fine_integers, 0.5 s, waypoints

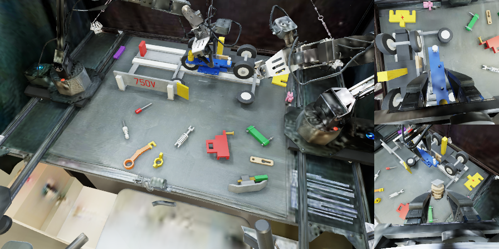R 53 -245 214, 49 52 -70, 71 -71 -3, 33. L 153 -73 133, -1 -50 -86, -100 3 -1, 37. Camera -563 -161 708, 57 15 -81, 25 -97 -1
5299,-24485,21442,-24433,-10004,-10013,3281,15319,-7283,13269,18878,-19598,5218,3655

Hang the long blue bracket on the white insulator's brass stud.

5503,-24304,21039,-24522,-10151,-10239,1914,15493,-6740,12955,18949,-19589,5197,2476
